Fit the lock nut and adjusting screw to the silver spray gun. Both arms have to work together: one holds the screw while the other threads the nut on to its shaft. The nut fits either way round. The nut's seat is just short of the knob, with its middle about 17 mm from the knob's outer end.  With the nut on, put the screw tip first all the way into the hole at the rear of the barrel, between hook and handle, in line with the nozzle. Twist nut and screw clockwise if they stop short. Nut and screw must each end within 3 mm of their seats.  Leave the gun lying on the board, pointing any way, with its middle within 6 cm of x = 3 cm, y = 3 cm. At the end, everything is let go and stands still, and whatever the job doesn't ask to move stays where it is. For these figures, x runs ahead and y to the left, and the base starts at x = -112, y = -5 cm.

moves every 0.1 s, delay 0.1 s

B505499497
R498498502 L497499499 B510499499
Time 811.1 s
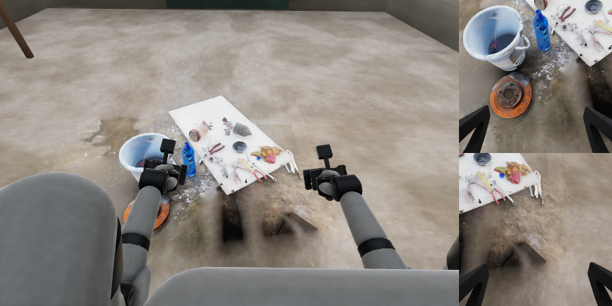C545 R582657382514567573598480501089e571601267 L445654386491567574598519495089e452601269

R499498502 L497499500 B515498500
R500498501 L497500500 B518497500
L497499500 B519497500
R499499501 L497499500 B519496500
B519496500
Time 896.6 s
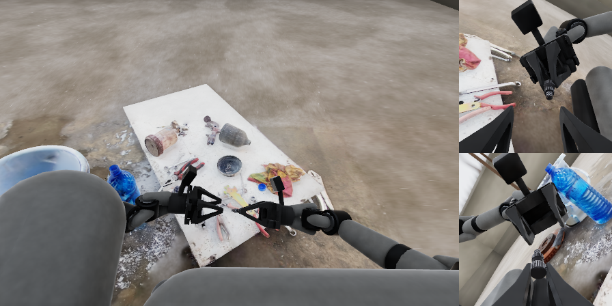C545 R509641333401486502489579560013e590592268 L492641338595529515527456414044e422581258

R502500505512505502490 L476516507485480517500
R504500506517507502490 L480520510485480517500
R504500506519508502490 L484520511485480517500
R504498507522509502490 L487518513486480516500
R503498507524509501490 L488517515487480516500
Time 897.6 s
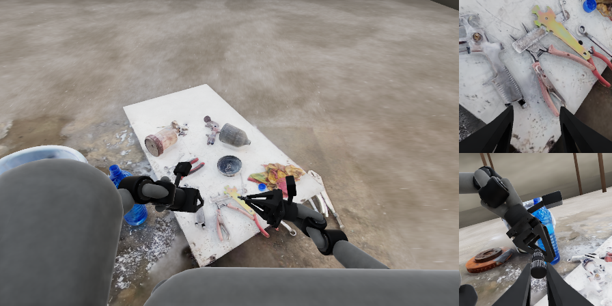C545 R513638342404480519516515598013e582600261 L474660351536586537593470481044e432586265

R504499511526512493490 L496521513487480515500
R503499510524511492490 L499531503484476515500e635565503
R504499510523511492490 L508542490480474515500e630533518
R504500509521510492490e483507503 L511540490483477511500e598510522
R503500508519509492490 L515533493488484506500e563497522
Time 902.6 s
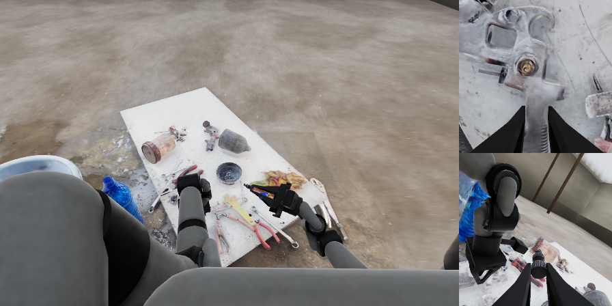C545 R517637350407485534537451579014e570605265 L471688356495598521597500523021e484601278

L502502499499500499479
L502502500
L502502500
L502501500
L502501499
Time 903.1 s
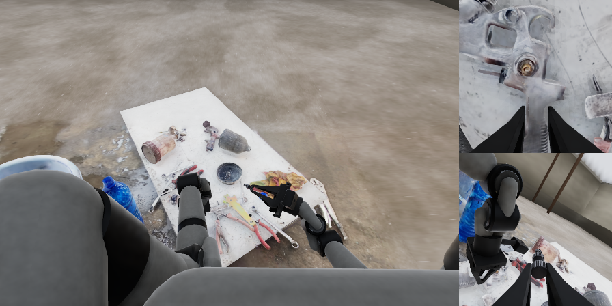C545 R517637350407485534537451579014e570605264 L471688357495598520597500523021e484601278

L502502499
hold
L501488500
L501476499
R497500502499501500490 L500464503506506500490
R494500505499502499490 L501459508512512498490
R496499506 L498475503509509499490
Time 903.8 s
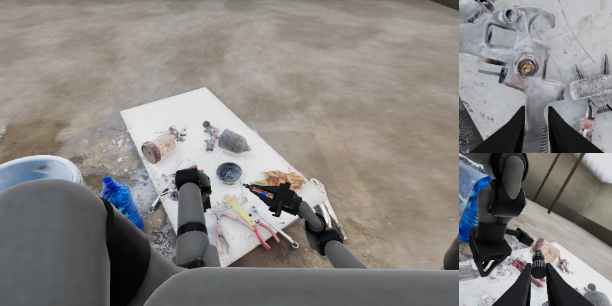C545 R516636351407486534536450579014e569605264 L474675358502596528599494515021e483604271

R495501506499504500490 L496481496507509500490
R493501510499505500490 L504473498510512499490
R493500508500504501490 L506476502508510499490
R491499511500505501490 L505474505509509500490
R489500516499507500490 L511468506511512498490
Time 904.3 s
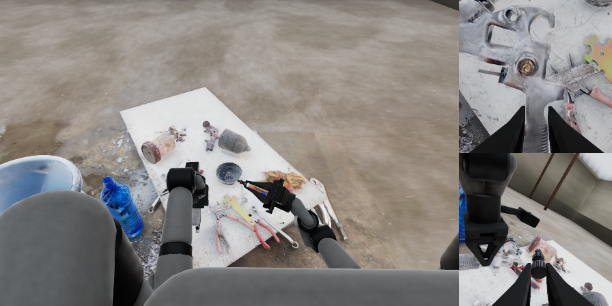C545 R512636354409487539540450577014e566606263 L475666357508592539600491499021e474608261

R490500512499505500490 L510474505509509498490
R489498511499505500490 L510477504509509499490
R490499515499507500490 L514472503511512498490
R491500511499505501490 L513476504509510498490
R493499508500504501490 L509477506509509499490
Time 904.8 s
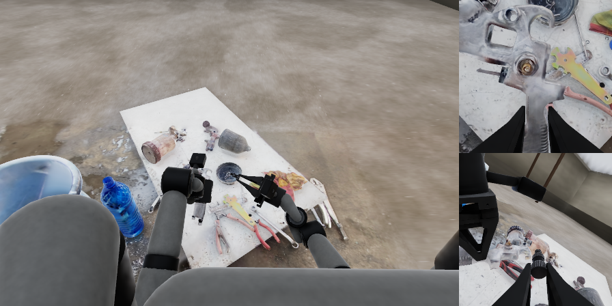C545 R506635360412488546546450574014e561607263 L481653358521585549597488480021e466609255

R496502508499504500490 L511477506509509499490
R497502508499504500490 L513474507510509499490
R498501506499503500490 L509481505507507499490
R499501505 L508484504506506499490
R499501504 L507485504506505499490
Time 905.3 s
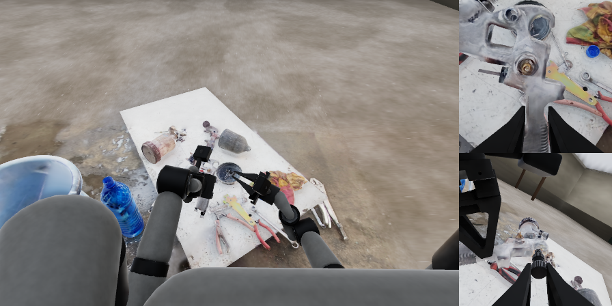C545 R504635362414489549548450573014e558607264 L485646359528579554594489468021e461608253

R499501504500503500490 L508484505506505499490
R500501505499503500490 L507486504505504499490
R500501504 L506488504505504499490
R500501504 L506487504505504499490
R498500505500502501490 L505491503503502500490
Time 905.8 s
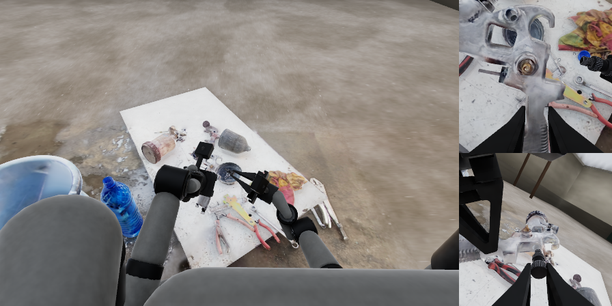C545 R503635363414489551549450572014e557607264 L487642360532576557592489462021e458608252

R497500506500503500490 L504493503
R499501504 L503494503e494498502
R502500503 L501494503e493498502
R502501502 L500494504
R502501502 L499495504
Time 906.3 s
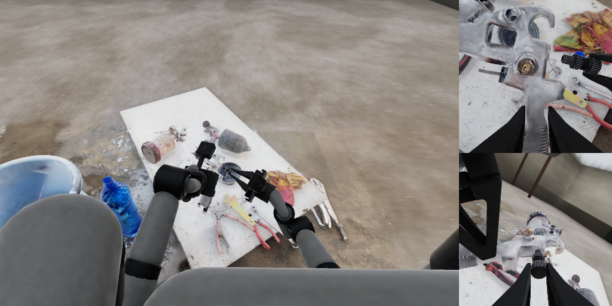C545 R501635364415489552550450571014e556607264 L488642359534575557591488461021e457607253

R502501502 L500495504
R502501501 L500497502
L500498501
hold
hold
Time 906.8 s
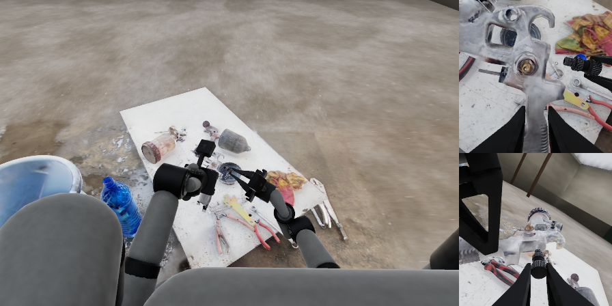C545 R502635364416489553550450571014e556607264 L488641360533575558592490461021e456607253

hold
hold
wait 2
R498502503501500501490
R497502505501501503490
R494502506502500503490
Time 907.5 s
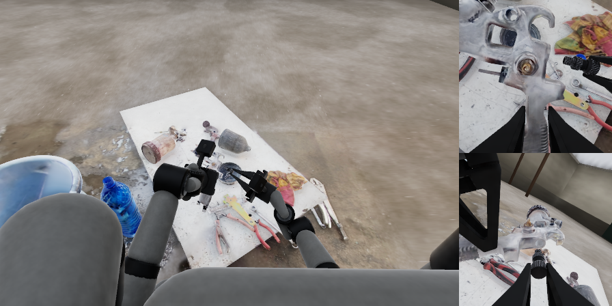C545 R502637365417488554552452571014e555607266 L488640360533575558591490461021e456607253

R494496506503499502490
R496495505
R498496502
R498500500
R498501499
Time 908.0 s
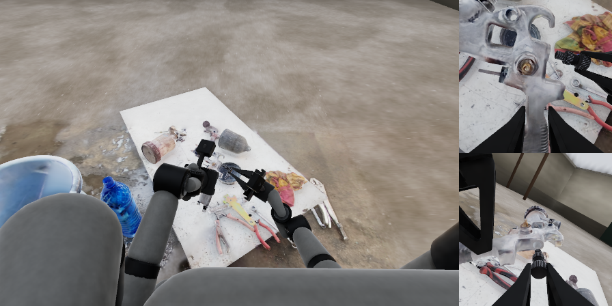C545 R501636366417486554553452570014e554605270 L488640360533575558591490461021e456607253

R498500499
R498498500
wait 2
R498497501
R498495502
R499498501
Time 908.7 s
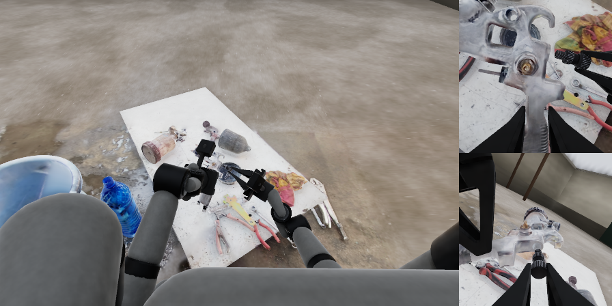C545 R501634368417485554553450568014e554605270 L488640360533575558591490461021e456607253

R499502499
R499504498
R500505498
R500505498
R500504498
R500503498
R499503498
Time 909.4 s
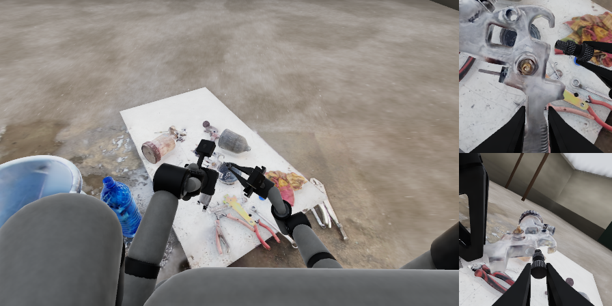C545 R501634368417485554553451569014e554605270 L488640360533575558591490461021e456607253

R500502499
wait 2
L501500500
L501499501
L502499501
L503499500
L503500499
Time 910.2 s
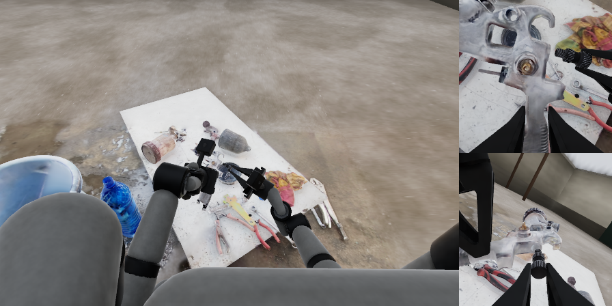C545 R501634367417485554553451569014e554605270 L488640361533574558591490461021e456607253

L503501499
L502501499
L502501499
L501502499
L501502499
L501502499
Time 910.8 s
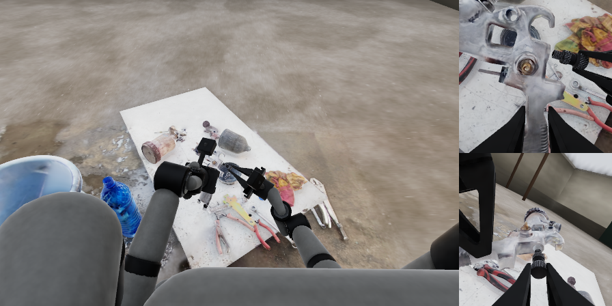C545 R501634367417485554553451569014e554605270 L489639361533574558591490461021e456607254

L501502499
hold
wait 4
L501502499
L502502498
L504503497
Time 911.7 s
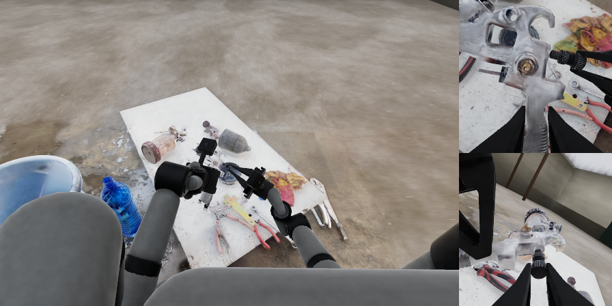C545 R501634367417485554553451569014e554605270 L490640360533575558591490461021e457607253

L504503496
L504502497
L504501497
L505501497
L505502496
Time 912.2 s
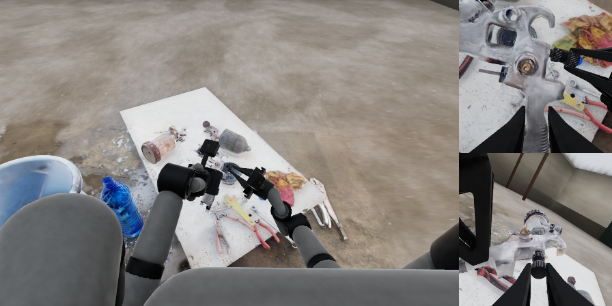C545 R501634367417485554553451569014e554605270 L491640359533575558592490461021e457608253

L504502497
L503501498
L502501498e496500499
L502501498e496500499
L503501499
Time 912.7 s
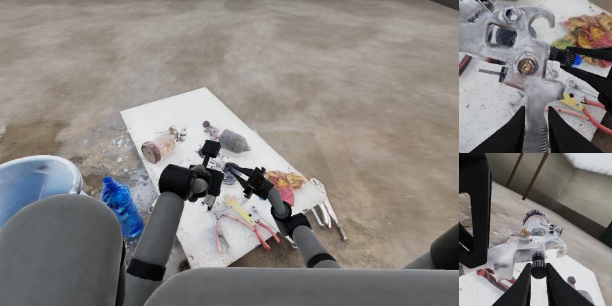C545 R501634367417485554553451569014e554605270 L492640359532575558592490462021e458608253

L502501499
L502501499
L502501499
L502501499
hold
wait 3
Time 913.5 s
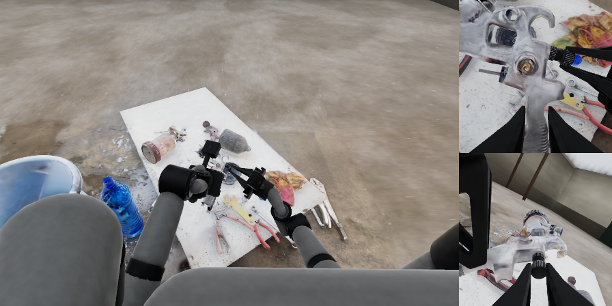C545 R501634367417485554553451569013e554605270 L492640359532575558592491461021e457608252

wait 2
R498501502
R495500504
R494500502489498507490
R496499502478496513490
R498499501474496516490 L502501499
